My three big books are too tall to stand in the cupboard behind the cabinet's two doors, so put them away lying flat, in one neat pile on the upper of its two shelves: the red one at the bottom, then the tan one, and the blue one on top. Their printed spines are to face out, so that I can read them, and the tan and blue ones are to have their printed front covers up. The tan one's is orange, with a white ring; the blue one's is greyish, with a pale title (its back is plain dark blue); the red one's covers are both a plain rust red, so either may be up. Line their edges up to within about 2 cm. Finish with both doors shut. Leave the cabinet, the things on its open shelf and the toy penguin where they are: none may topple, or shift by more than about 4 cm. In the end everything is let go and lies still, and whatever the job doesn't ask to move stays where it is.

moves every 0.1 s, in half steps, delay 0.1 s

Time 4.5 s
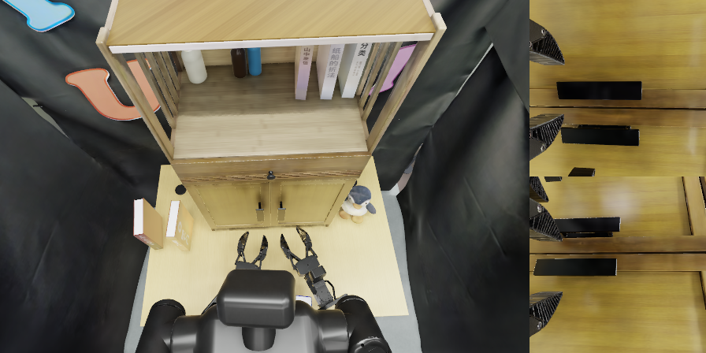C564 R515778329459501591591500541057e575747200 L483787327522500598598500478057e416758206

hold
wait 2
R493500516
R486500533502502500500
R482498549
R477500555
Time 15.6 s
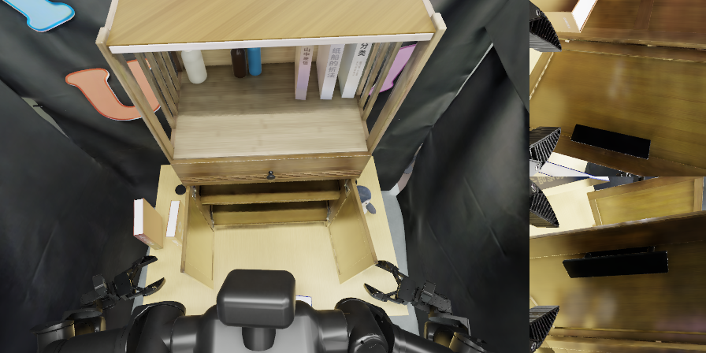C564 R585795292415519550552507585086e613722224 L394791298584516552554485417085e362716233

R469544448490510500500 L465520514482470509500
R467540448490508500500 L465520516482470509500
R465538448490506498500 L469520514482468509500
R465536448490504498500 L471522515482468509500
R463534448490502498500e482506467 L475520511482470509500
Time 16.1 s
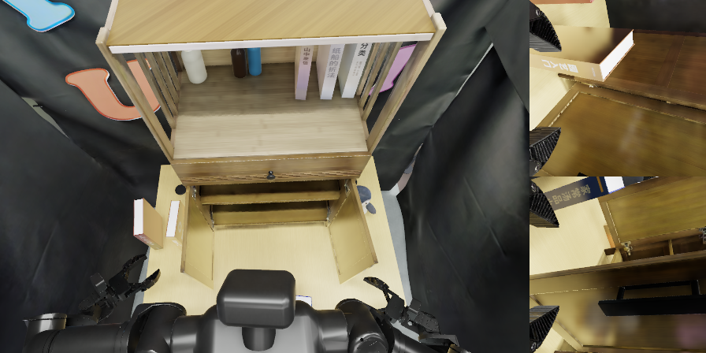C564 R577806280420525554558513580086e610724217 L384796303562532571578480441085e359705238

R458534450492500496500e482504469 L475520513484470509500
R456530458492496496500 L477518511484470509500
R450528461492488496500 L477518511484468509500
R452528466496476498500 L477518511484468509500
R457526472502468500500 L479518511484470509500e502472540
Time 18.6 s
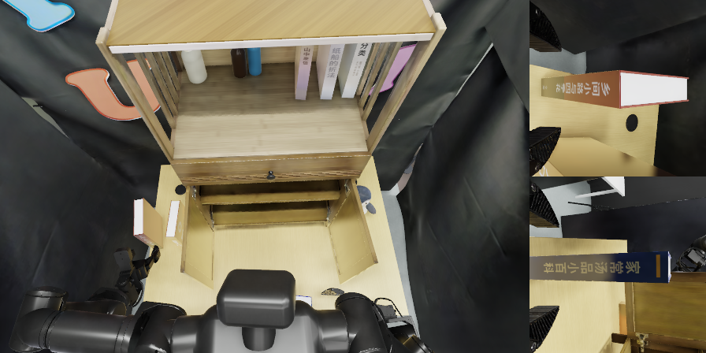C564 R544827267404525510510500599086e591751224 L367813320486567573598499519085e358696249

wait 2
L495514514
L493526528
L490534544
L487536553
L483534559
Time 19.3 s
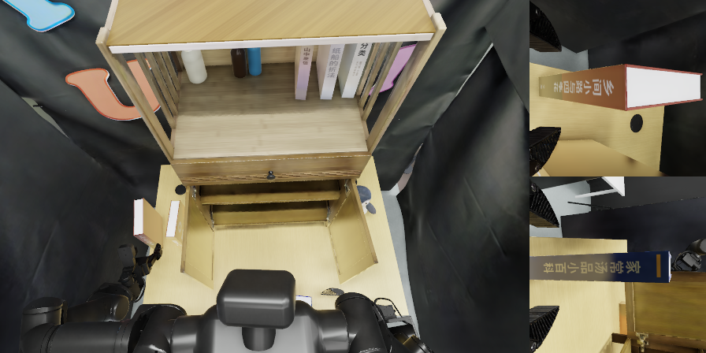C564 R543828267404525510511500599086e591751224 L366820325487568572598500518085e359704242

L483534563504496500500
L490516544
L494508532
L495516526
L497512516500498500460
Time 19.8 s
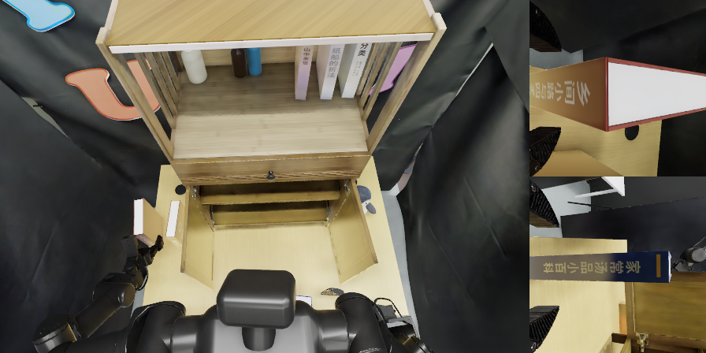C564 R543828267404525510511500599086e591751224 L363827335486567573598500519085e363720233

L498500508500498500460
L500498502500500500460
L500500502500500500460
L500500502500500500460
L500500502500500500463
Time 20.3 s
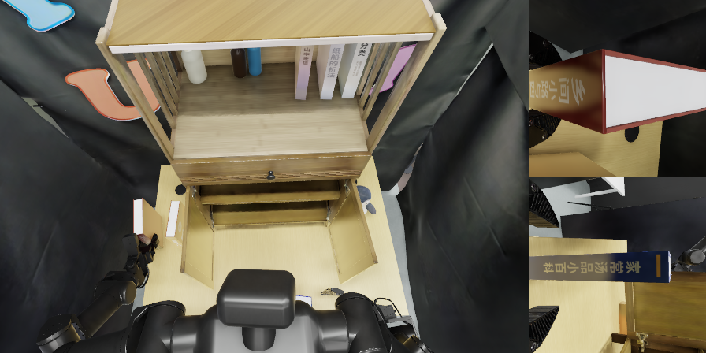C564 R543828267404525510511500599086e591751224 L363828336485567573598500520038e364723233

L500500500500500500463
L500500500500500500463
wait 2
L500482500
L500466500
L500448504
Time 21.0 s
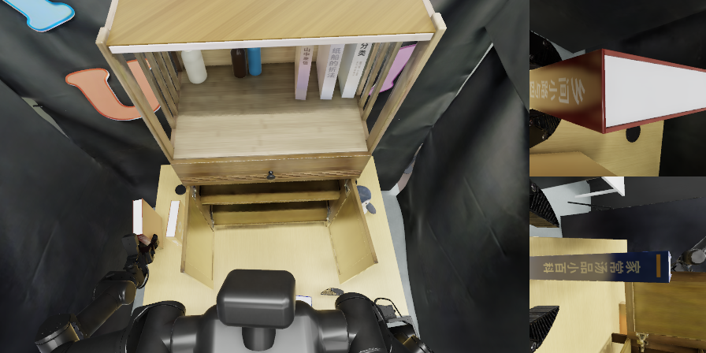C564 R543828267404525510511500599086e591751224 L363827335485568571598500521038e363721234

L499434514
L499452514e487458513
L501480510
L502494506
L500490510
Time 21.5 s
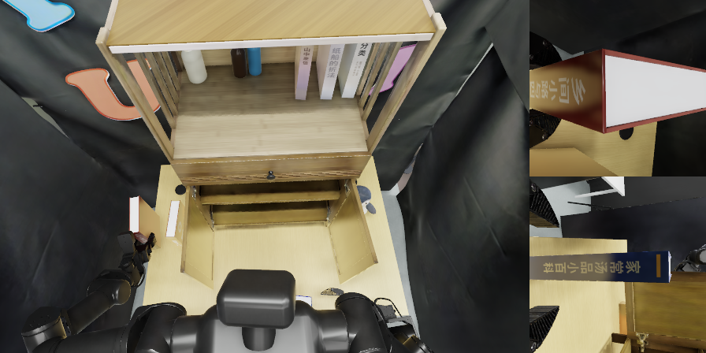C564 R543828267404525510511500599086e591751224 L363820335485569571598500520038e360711236

L499488512
L499488512
L500490510
L500494506
L500496504
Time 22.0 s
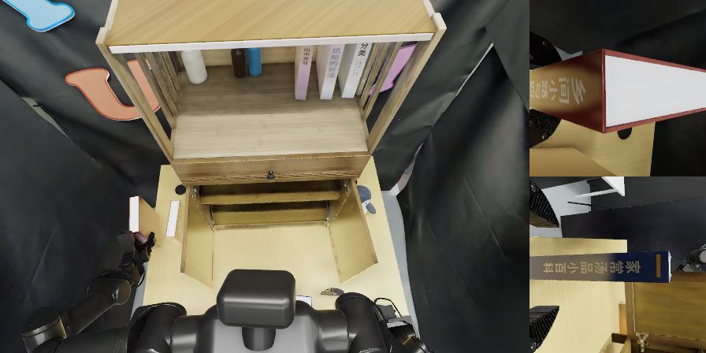C564 R543828267404525510511500599086e591751224 L363819336485568572598500520038e360711236

hold
hold
L511498485504494494490
L522498467507488488490
L529504441505482484490
L532508429505480484490
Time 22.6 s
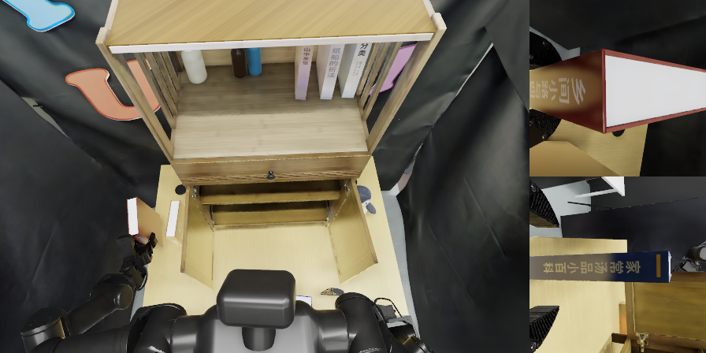C564 R543828267404525510511500599086e591751224 L366817333484565574596493526038e360710235

L534508426505482482490
L534508424503482480490
L530508425501484482490
L530506425499484482490
L530506423499484482490e506498458
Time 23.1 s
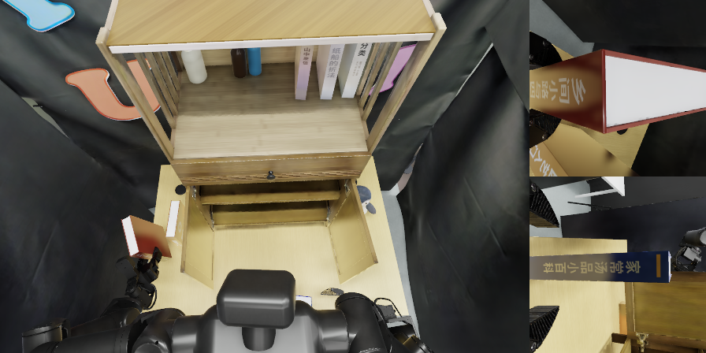C564 R543828267404525510511500599086e591751224 L373817316482564575588477541038e360709231

L532506425499486482490e508502450
L530502427499484482490
L530500429497484482490
L534500428497486482490
L534498428497488482490
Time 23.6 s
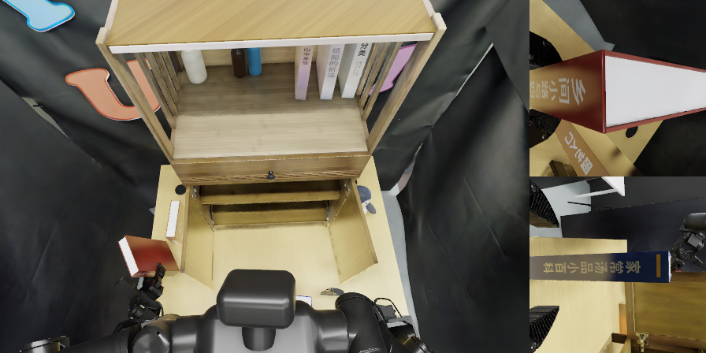C564 R543828267404525510511500599086e591751224 L381817299482567572577464552038e362707222

L536496428497486480490
L536496430495486482490e514486451
L538494430495488482490e517482449
L539492432495488480490
L537490434495488482490
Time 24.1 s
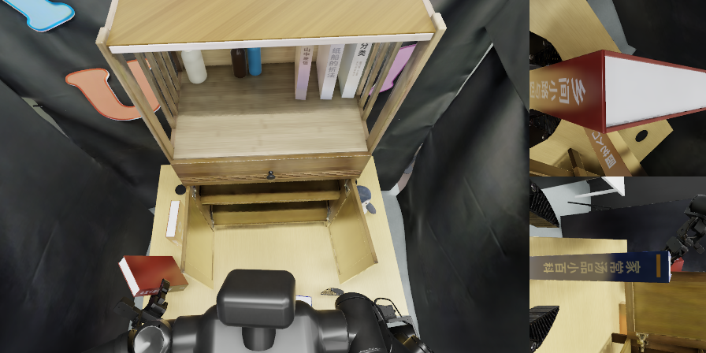C564 R543828267404525510511500599086e591751224 L389815283486571569564453561038e364704212

L539488434495488482490
L543488432495486480490
L544490430495486480490
L545488434495488480490
L547486436493488480490
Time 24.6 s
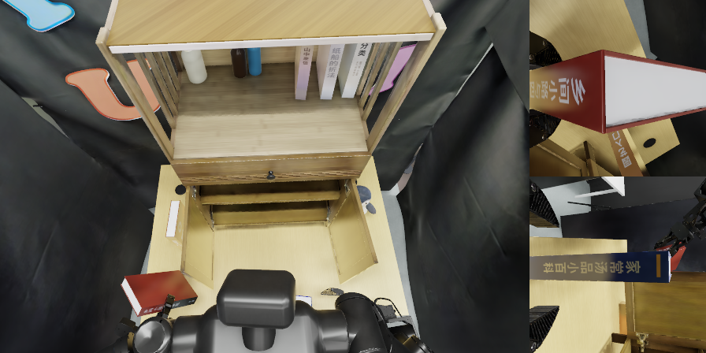C564 R543828267404525510511500599086e591751224 L399811269490575566548446569038e367699204

L549484436493488480490e522468463
L551482438495488478490e524466463
L553480441495488478490
L553480445495488478490
L557480445495488476490
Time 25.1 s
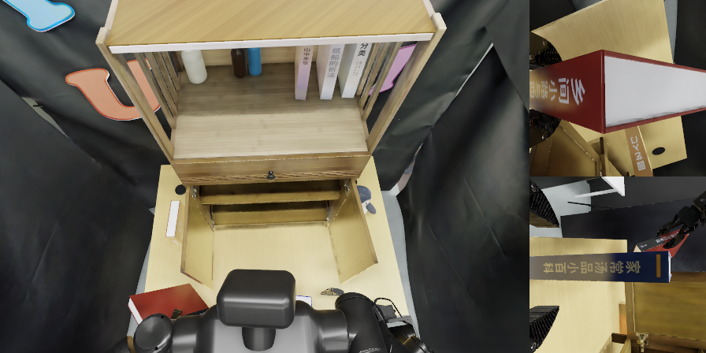C564 R543828267404525510511500599086e591751224 L411806256498578563530441574038e371691197

L559478449495488476490
L562474455497488474490
L564472461497488472490
L568470467499488472490
L569468473501486472490e521476479
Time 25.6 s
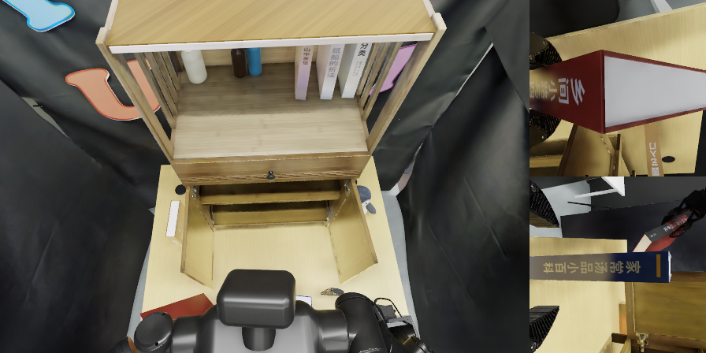C564 R543828267404525510511500599086e591751224 L424800246508578563509437577038e374685195

L571468484504486468490e519480481
L569466491506488468490
L568464505510490468490
L570464509510490468490
L567464517512490469490
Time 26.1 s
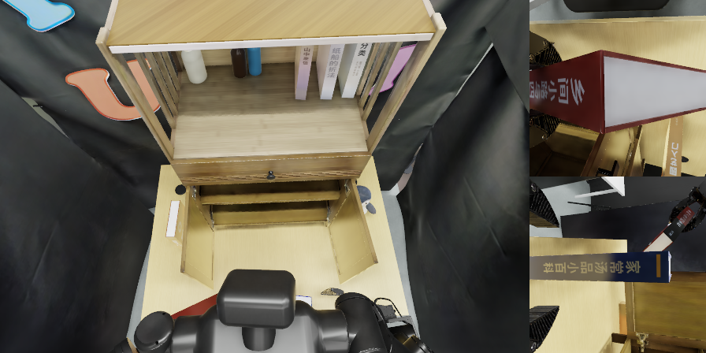C564 R543828267404525510511500599086e591751224 L440792245521570569484433573038e377683192

L567466523514492469490
L565468529516494469490
L565468531516496469490e517526479
L564468533517498471490e519530477
L562470535517498473490
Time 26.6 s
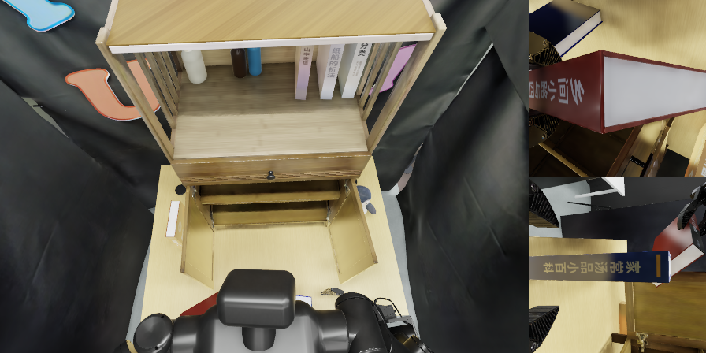C564 R543828267404525510511500599086e591751224 L456784252533553578464431563038e379690189

L562474539517502475490
L562474541519506475490
L560478545521508479490
L560480547521510483490
L560480551523512487490
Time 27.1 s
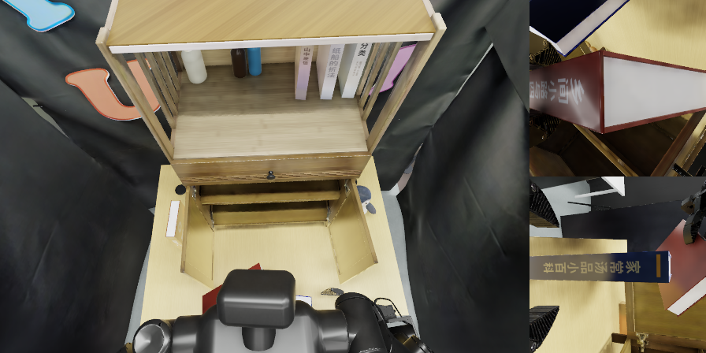C564 R543828267404525510511500599086e591751224 L469780263545533583454429553038e382703186

L558480551525514487490
L553478553524514491490
L553476555524512495490
L551470555526512497490
L551466555526512499490
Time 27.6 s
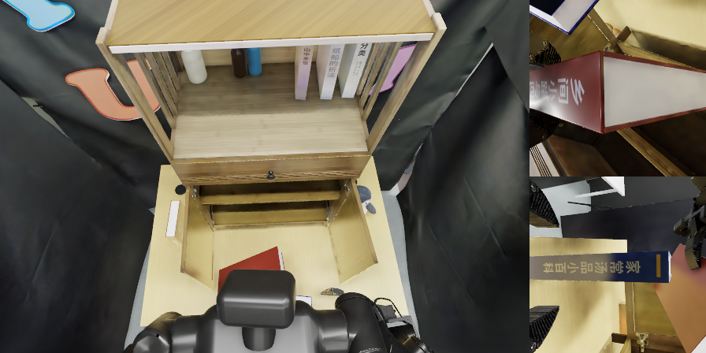C564 R543828267404525510511500599086e591751224 L481777276556514582457420543038e388720187

L549466553524510499490e536558506
L550462551524508501490e540554504
L548460550524508505490
L546456550522508505490
L544454548520508505490
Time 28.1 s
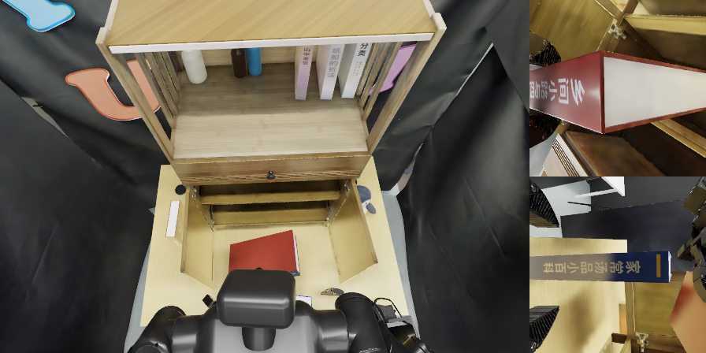C564 R543828267404525510511500599086e591751224 L492771291562502579466410528038e395734190

L542448550520506507490
L542448550522506507490
L537448552520506507490
L537452554518506509490
L535450554518504509490
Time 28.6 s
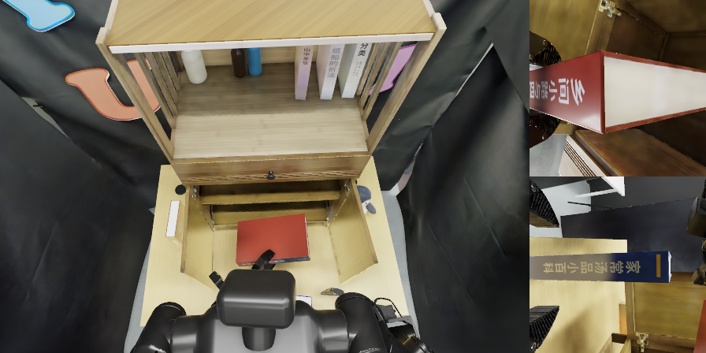C564 R543828267404525510511500599086e591751224 L500764305565497576478404515038e402746197

L533452556518504509490e542546534
L533458558516504509490
L529464560514502509490
L529472562510500508490
L531478562508500508490
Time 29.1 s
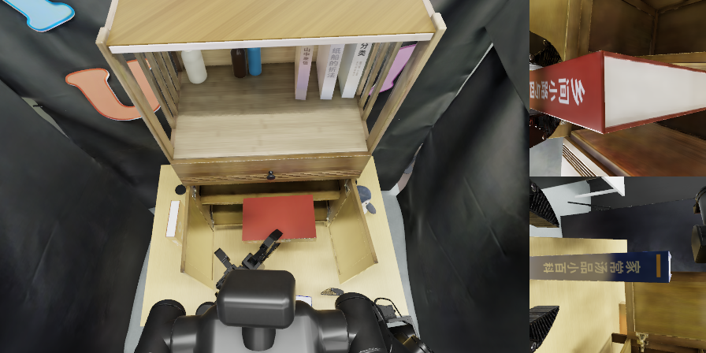C564 R543828267404525510511500599086e591751224 L505757321566497575491401504038e410757207

L531482560508502508490
L531490560506502506490
L531496560502500504490
L531498554502500502490
L524492531e504512548
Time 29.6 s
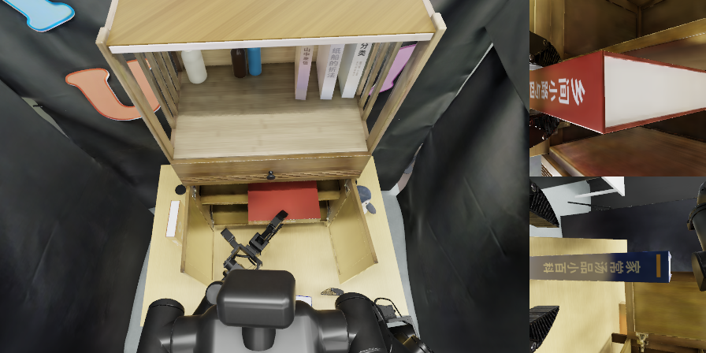C564 R543828267404525510511500599086e591751224 L510758338565501576499400501038e418765221

L519498523502502500490e492508546
L519502521
L519502519
L517498517500502498490
L515496513e495502530
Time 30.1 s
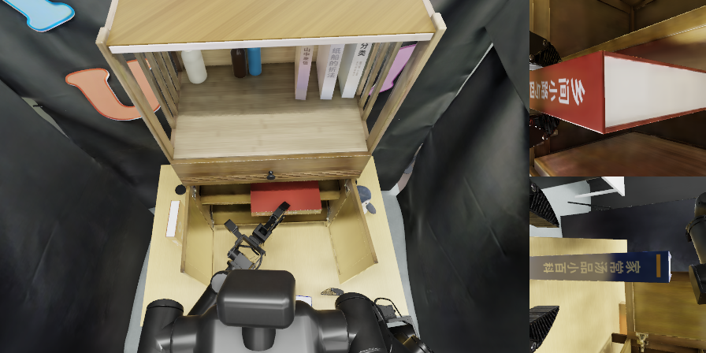C564 R543828267404525510511500599086e591751224 L512760346564502577501400501038e419767230

L516494509e488500531
L516494503
L516492501
L514494503
L514494503
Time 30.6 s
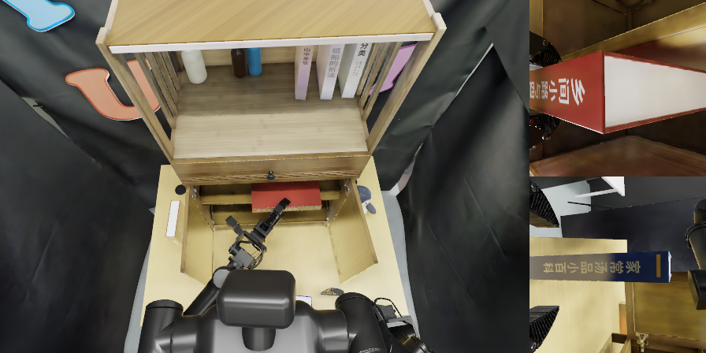C564 R543828267404525510511500599086e591751224 L512762350563502577502400502038e418767236

L514490503e493500522
L514488499e491500518
L514490493
L515490489
L512490491
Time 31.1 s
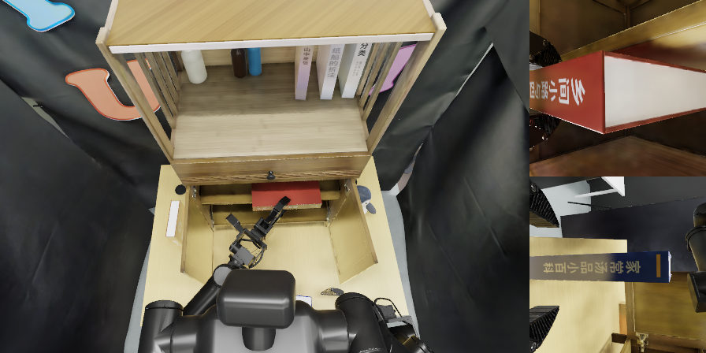C564 R543828267404525510511500599086e591751224 L513762351563502577501400501038e417767238

L512490491
L512490491
L510492493
L506494496
L504496498
L502498498
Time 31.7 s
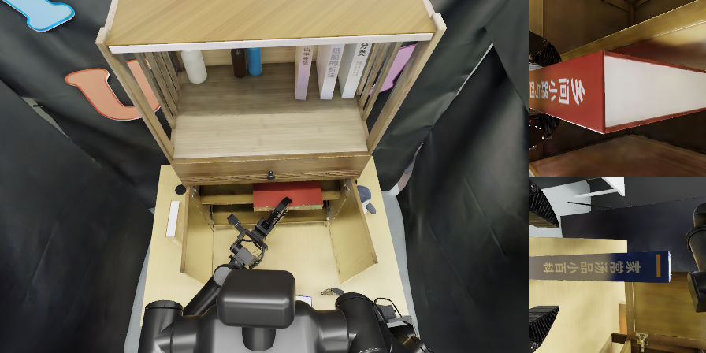C564 R543828267404525510511500599086e591751224 L514761350564501577501400501038e417767238

hold
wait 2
L500508500498498502490
L500516500
L500520500
L500520502
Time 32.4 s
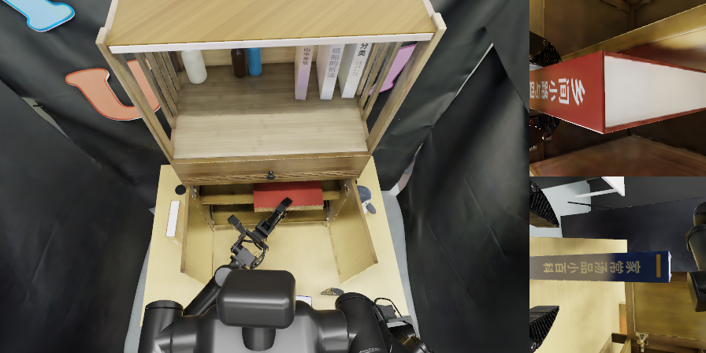C564 R543828267404525510511500599086e591751224 L514762350564502577501400501038e417767238

L500512502498500500521e492498510
L500506502498500500521e490498509
L498502502500500502518
L496506500500500502508
L496512500
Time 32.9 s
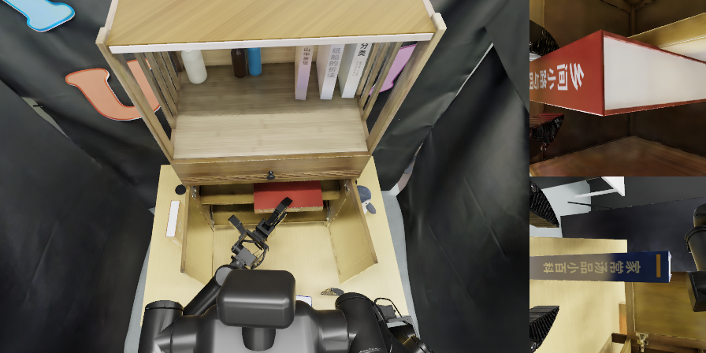C564 R543828267404525510511500599086e591751224 L515762350564501577500400501057e416767239

L498512500
L498512500
L498510500
L499508482498492502500
L500504466498486502500
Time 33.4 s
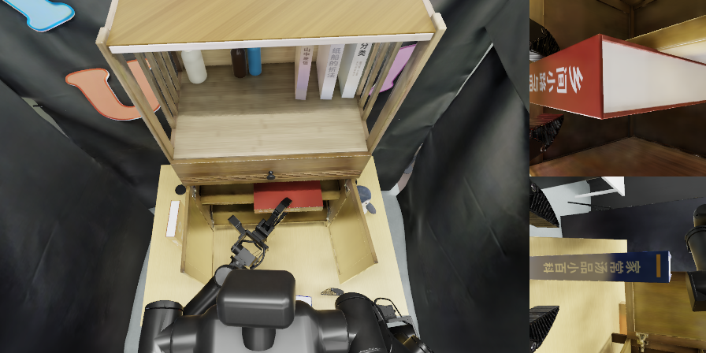C564 R543828267404525510511500599086e591751224 L514763350563502578501400501058e417767238

L509504444498484498500
L507506438498480498500
L510506456498488498460
L509502482498498498460e500498492
L498498500500500500460e492500510
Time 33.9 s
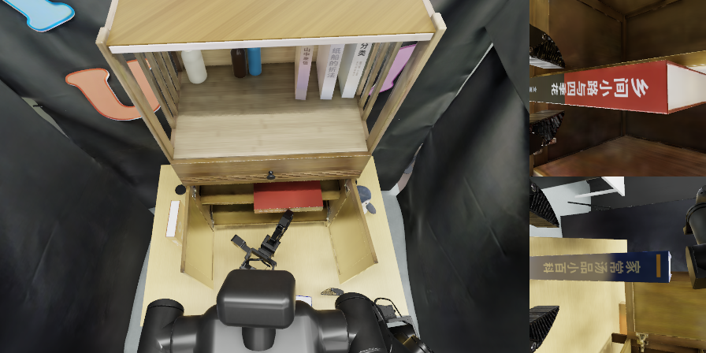C564 R543828267404525510511500599086e591751224 L515764340553502585501400502040e422767226

L500500500500500500470
L500500500500500500482
L502500500500500500494
hold
hold
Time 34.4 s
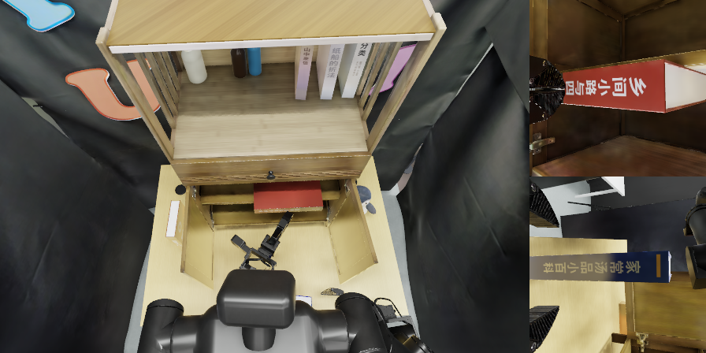C564 R543828267404525510511500599086e591751224 L515764340552502585501400502000e422767227

hold
L499500512
L499500526
L498500540
L496500548e496506548
L493498552e493504554
L494498550
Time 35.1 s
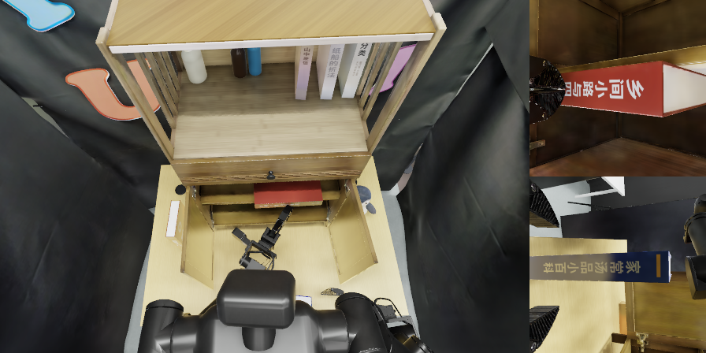C564 R543828267404525510511500599086e591751224 L515764347553502585500400502000e422768233

L494500544
L494500540
L497500530
L497500522e488498531
L497500512e483496527
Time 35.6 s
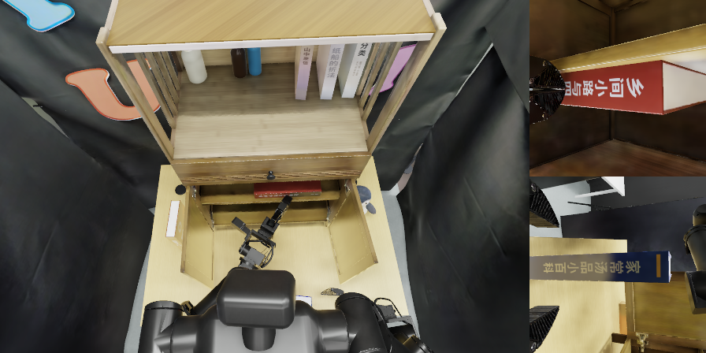C564 R543828267404525510511500599086e591751224 L515764356553502585501400502000e423768241

L496500506
L496502494
L497502486
L499502482
L499502486e484498503
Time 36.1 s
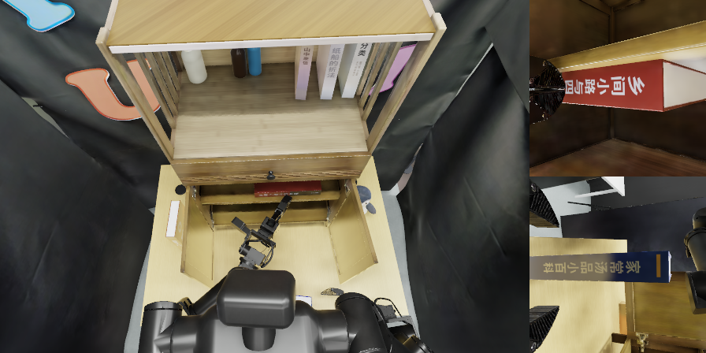C564 R543828267404525510511500599086e591751224 L515764356552502585501400502000e420768243

L499502488e484496507
L501500488
L501500488
L499502488
L498502492
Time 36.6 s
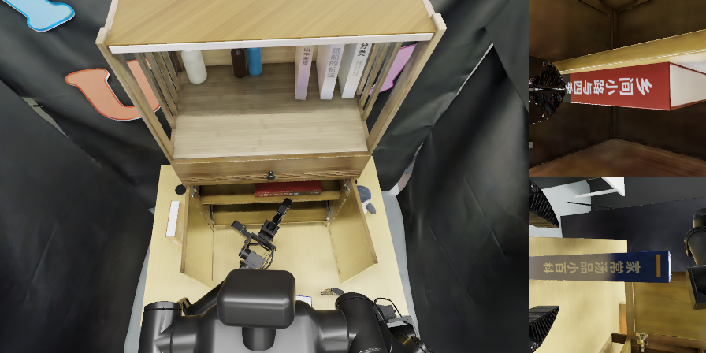C564 R543828267404525510511500599086e591751224 L515764353552502585501400502000e418767243

hold
hold
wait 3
L493508484500500504540
L486516465500498508540
L481528449499498512540
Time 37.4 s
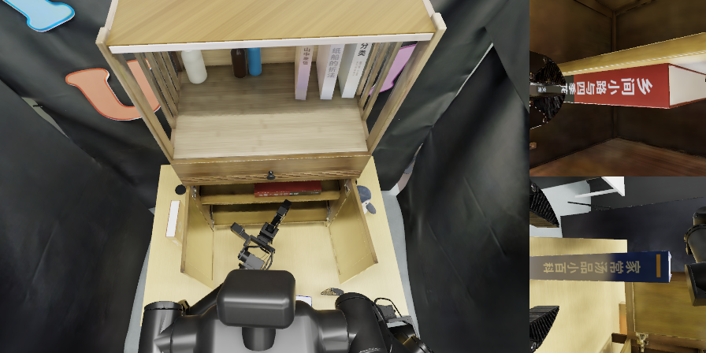C564 R543828267404525510511500599086e591751224 L513765350552503585503400501017e417767241

L479532441499498512540
L475534441497498514540
L475532441497498514535
L473530441499498514521
L473532439497498514510
